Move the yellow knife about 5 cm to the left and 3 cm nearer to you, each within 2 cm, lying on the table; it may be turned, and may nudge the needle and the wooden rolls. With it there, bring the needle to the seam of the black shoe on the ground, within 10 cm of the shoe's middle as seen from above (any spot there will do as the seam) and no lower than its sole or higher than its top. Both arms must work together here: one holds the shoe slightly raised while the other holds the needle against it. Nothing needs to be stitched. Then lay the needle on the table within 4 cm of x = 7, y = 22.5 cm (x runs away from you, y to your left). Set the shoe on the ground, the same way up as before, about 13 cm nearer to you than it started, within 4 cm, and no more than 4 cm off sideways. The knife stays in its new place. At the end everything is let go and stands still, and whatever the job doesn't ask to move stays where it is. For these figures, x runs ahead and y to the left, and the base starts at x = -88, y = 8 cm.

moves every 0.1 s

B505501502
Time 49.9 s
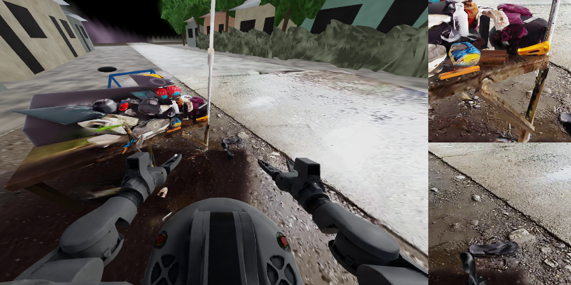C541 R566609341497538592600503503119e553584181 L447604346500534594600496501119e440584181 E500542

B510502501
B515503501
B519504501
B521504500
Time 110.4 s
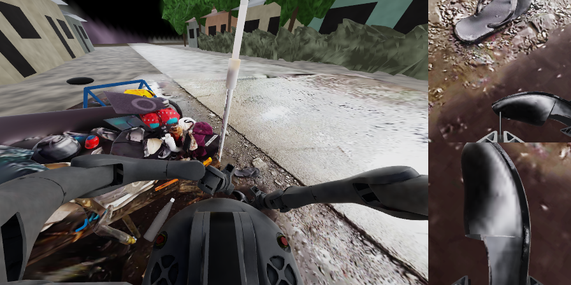C541 R556722338477592530581501559038e612575277 L523670345529585543582501443001e420560306 E500542

R501508489499497500490 L488470499503492499499
R502510487500497499490e500507492 L489467497503491498499
R500510490e499508492 L488467500504489498499
R503511489 L486449522508485498499e562378551
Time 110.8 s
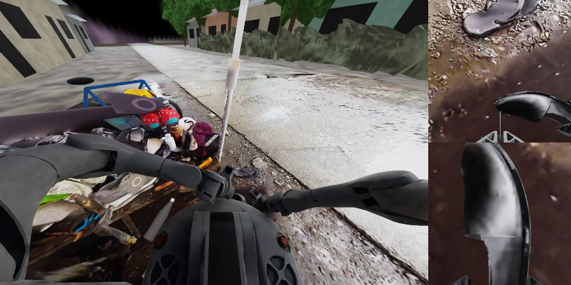C541 R557725335477593530579500561038e612577275 L521663338527585545587498451001e424545312 E500542

R503511492 L482439534511483498499e574380536
R500509495 L479438534512483499499e577393518
R500509495 L481439530512484499499e573411503
R500509496 L487444523511486498499e563432493
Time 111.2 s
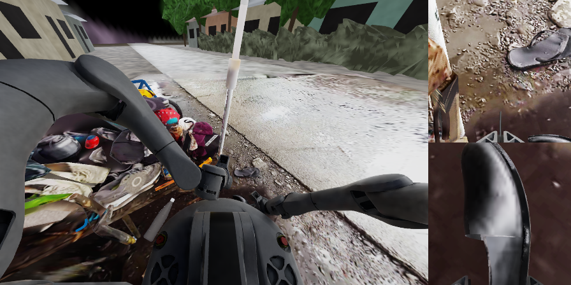C541 R558729333477593529579500561038e611578274 L513644346517579558596500472001e448512319 E500542

R499507497 L493453517509488497499
R498504499 L490461513508487498499
R498502499 L488472510506489499499e534474487
R498503499 L488485516506488500499
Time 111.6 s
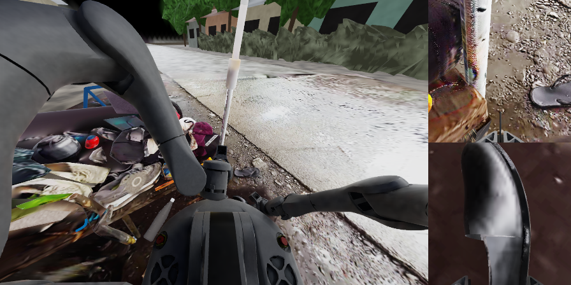C541 R558730333477593529579500561038e610580274 L509630351508573568599500489001e464499315 E500542

R499504499 L484496522505485500499
R498503499 L490499516503489500499
R498501499 L492504511502492500499e518503496
L490506512502491500499e519505496
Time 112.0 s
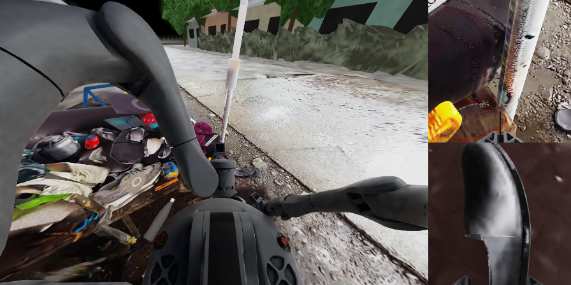C541 R558731333477593529579500561038e609580274 L504631358497570571600500505001e471500313 E500542

L493505513503493500499
L494505510502494500499
L494504506501495500499
L494505504
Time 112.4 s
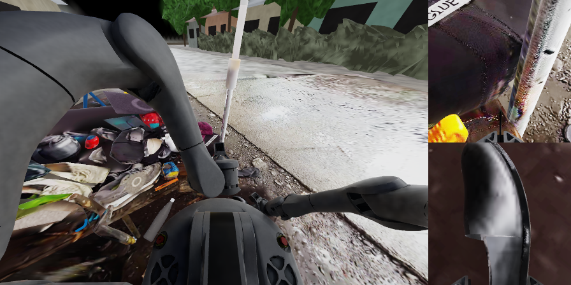C541 R558731333477593529579500561038e609580274 L503632361492568573599499512001e474503313 E500542

L495506503e505502498
L495506503e505501498
L498502503
L497502503
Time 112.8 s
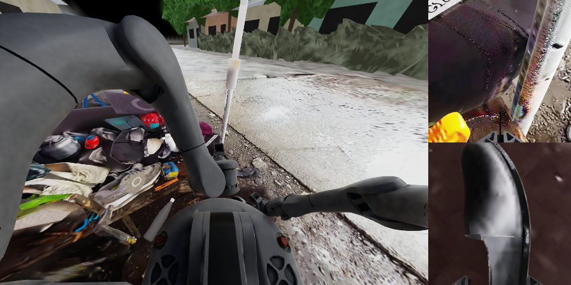C541 R558731333477593529579500561038e609580274 L502634362492568573599499512001e476503312 E500542

L496504503
L496506502
L497506502
L498503501
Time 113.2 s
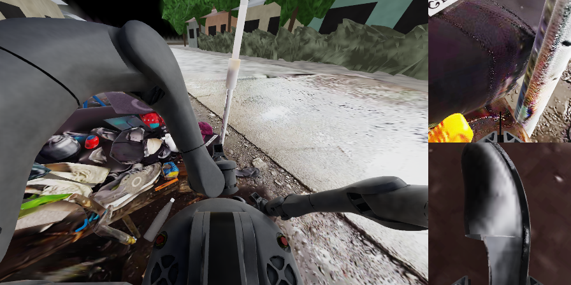C541 R558731333477593529579500561038e609580274 L501635363491568573599499513001e476505313 E500542

L499501500
hold
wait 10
R498501499500500501528 L499501500500500500514
R498501499500500501528 L499501500500500500509
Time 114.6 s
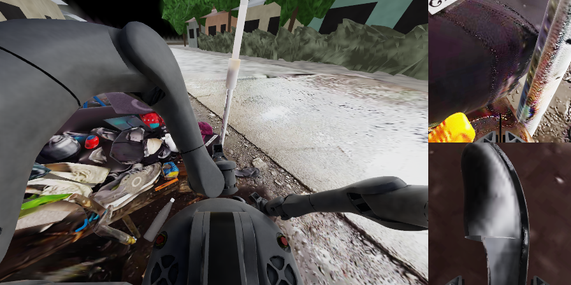C541 R558731333476593530579501561055e609580274 L501635363491568573599499513006e476505313 E500542

R500501499500500500518 L500500500500500500506
hold
hold
hold
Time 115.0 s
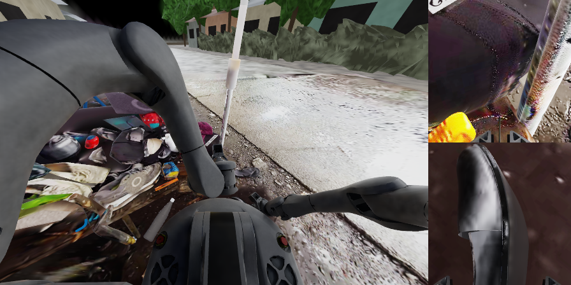C541 R558731333476593530579501561065e610580273 L501635363491568573599499513010e476505313 E500542

hold
R503489496 L501495495
R506477492 L502490490
R510470493 L502487487
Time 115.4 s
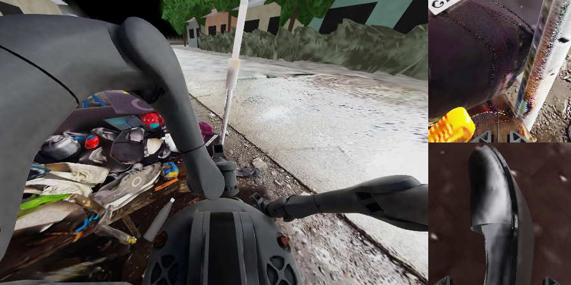C541 R558726329476593529579502561065e614576272 L501633360492568573599499513010e476503312 E500542

R511469496 L500486486
R511469496 L498482479500508500500
R511469496 L496479473500515500500
R511469496 L494477471500518500500
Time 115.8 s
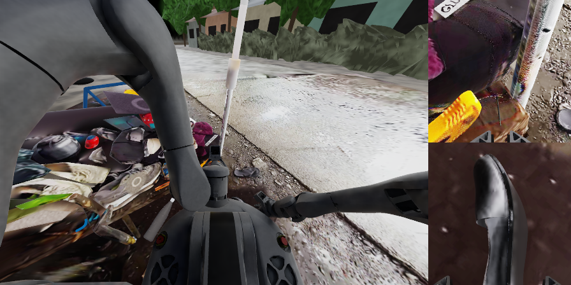C541 R561714326476593529579502561065e621568269 L500627351502569573600499499010e476497310 E500542

R511469495 L495475470501518500500
R508481499e510490487 L496484483501510500500
R500500500 L500500500500500500500 B500500500
R500500500500500500500 L500500500500500500500
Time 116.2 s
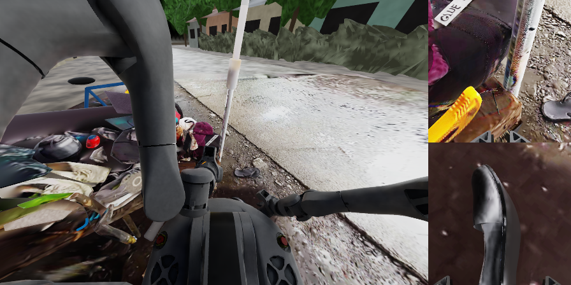C541 R562709326476592530579501561065e624564266 L499622346509568573599499488010e477492307 E500542

R498500502 L499499496
R500498504 L499498497
R500498504
R500498504
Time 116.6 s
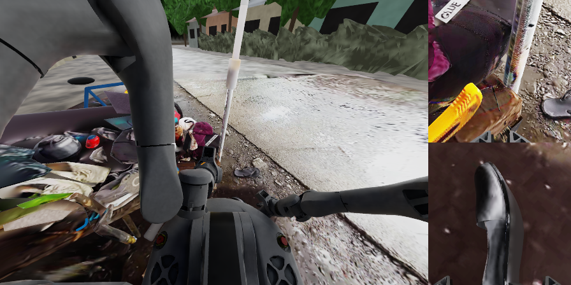C541 R562709326476592530579501561065e624565266 L499622345510568572599499487010e477492307 E500542

R500498504
R500498504
R501498503
hold
hold
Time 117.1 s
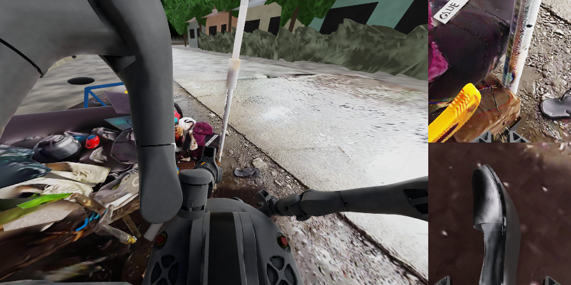C541 R562709327476592530579501561065e624565266 L499622345510568573599499487010e477492307 E500542

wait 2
B496501500
B491501500
B486501500
B481501500
B479501500
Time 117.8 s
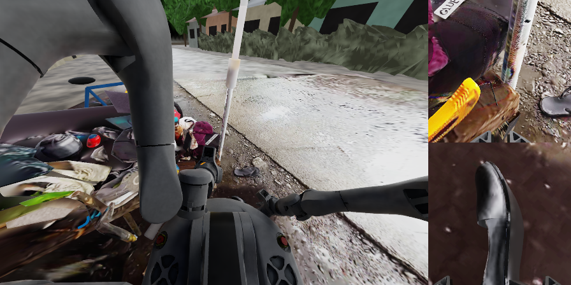C540 R562702327476592530579501561065e624558266 L499615345510568572599499487010e477485308 E500542

B478501500
B478501500
B478500500
B478500500
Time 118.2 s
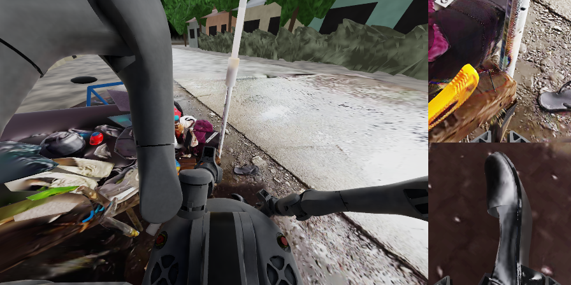C541 R561708324476592530579501561065e623564263 L498621343511568572599499486010e476491305 E500542

B478500500
B478500500
B478500500
B478500500
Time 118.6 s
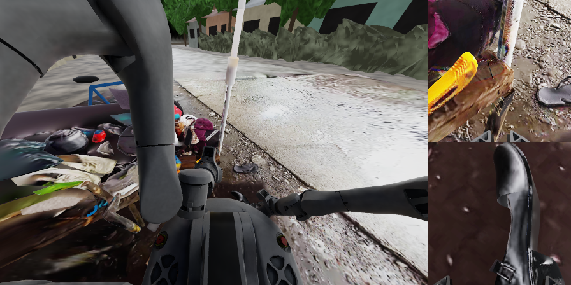C541 R559706325476592530579501561065e621562264 L496619343510568572599499486010e474489305 E500542

B478500500
B478500500
B478500500
B478500500
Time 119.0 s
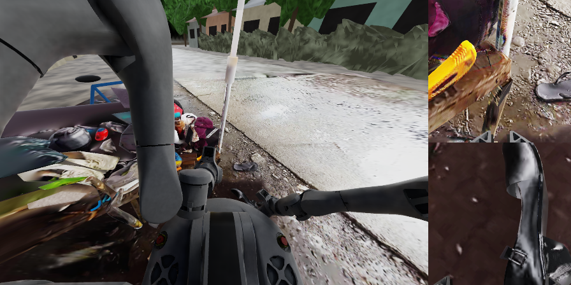C541 R569706325476592530579501561065e631561265 L506619343510568573599499487010e484488306 E500542

B478500500
B483500500
B488500500
B492500500
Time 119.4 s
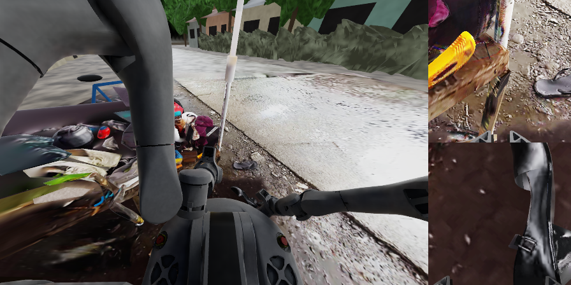C541 R564707325476592530579501561065e626563264 L501621343510568572599499487010e478490305 E500542

hold
hold
hold
hold
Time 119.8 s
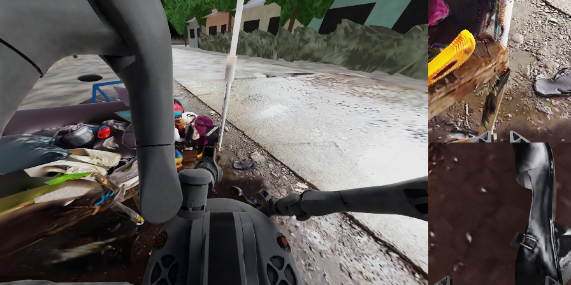C541 R562707326476592531580501560065e623563264 L499621345511568572599499485010e477490307 E500542

hold
hold
hold
hold
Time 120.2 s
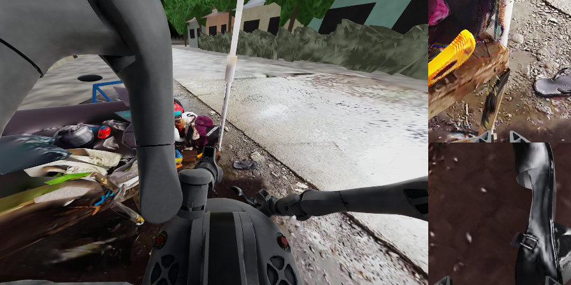C541 R562707326476592531580501560065e623563264 L499621345511568572599499485010e477490307 E500542

hold
hold
hold
hold
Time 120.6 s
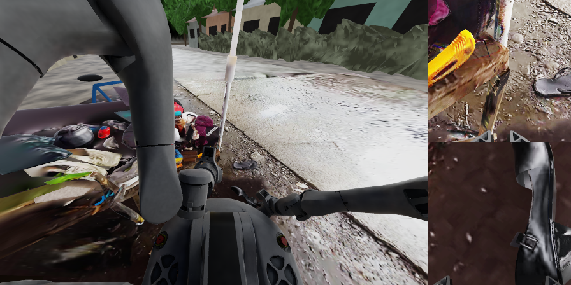C541 R562707326476592531580501560065e623563264 L499621345511568572599499485010e477490307 E500542

hold
hold
hold
hold
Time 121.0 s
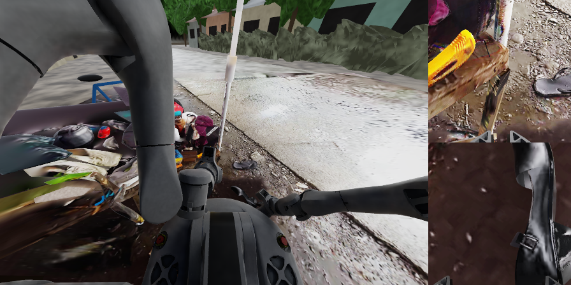C541 R562707326476592531580501560065e623563264 L499621345511568572599499485010e477490307 E500542

done
